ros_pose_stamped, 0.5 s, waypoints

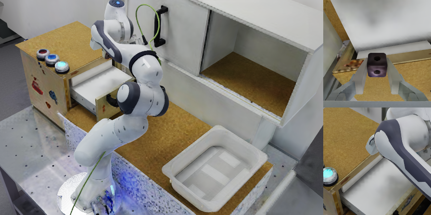R 359 335 276, 7 32 -94, -98 21 0, 34. Camera -639 -867 1262, 59 48 -65, 67 -74 6
pose: {position: {x: 0.3594, y: 0.3347, z: 0.2755}, orientation: {x: -0.621, y: 0.765, z: 0.106, w: 0.130}}
gripper: {position: 0.0340}

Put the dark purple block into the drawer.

pose: {position: {x: 0.3419, y: 0.2981, z: 0.1948}, orientation: {x: -0.647, y: 0.742, z: 0.114, w: 0.130}}
gripper: {position: 0.0000}
